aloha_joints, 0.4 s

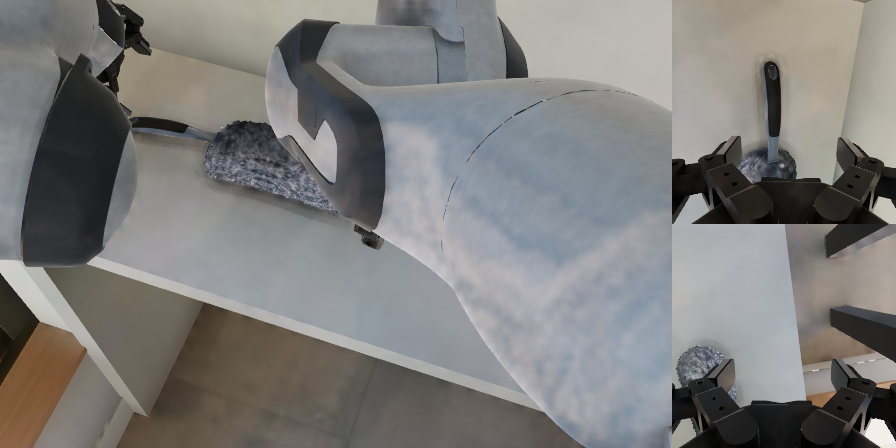R joints 45 17 -18 -110 11 122 74, 517 47 247, -9 4 -99, -99 14 10, 84. L joints -12 36 32 -107 -59 147 -75, 666 459 152, 38 -8 -92, 93 5 37, 85. Camera 92 -40 907, 50 18 -85, 33 -94 0
[-0.204, 0.634, 0.565, -1.868, -1.033, 2.568, -1.317, 1.00, 0.786, 0.298, -0.313, -1.924, 0.199, 2.133, 1.295, 0.99]

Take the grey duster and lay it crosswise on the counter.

[-0.215, 0.620, 0.576, -1.881, -1.014, 2.564, -1.329, 1.00, 0.786, 0.298, -0.313, -1.924, 0.199, 2.133, 1.295, 1.00]
